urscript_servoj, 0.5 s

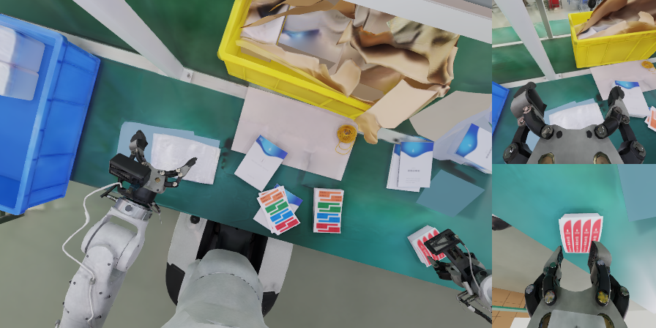R joints -2 10 -18 -98 -34 -41 50, 239 -554 80, 1 0 -100, 76 -66 1, 49. L joints 128 -78 -93 -136 79 -3 -16, 349 237 207, 94 -16 -29, -17 -98 -1, 120. Camera 408 65 782, -10 -1 -100, 28 -96 -1
servoj([-0.0275, 0.1791, -0.3184, -1.7066, -0.5888, -0.7196, 0.8780]) # right
rq_move(150) # right
servoj([2.2358, -1.3571, -1.6180, -2.3822, 1.3804, -0.0590, -0.2757]) # left
rq_move(0) # left

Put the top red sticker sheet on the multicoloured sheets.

servoj([-0.0262, 0.1624, -0.3207, -1.6402, -0.6097, -0.7600, 0.8400]) # right
rq_move(149) # right
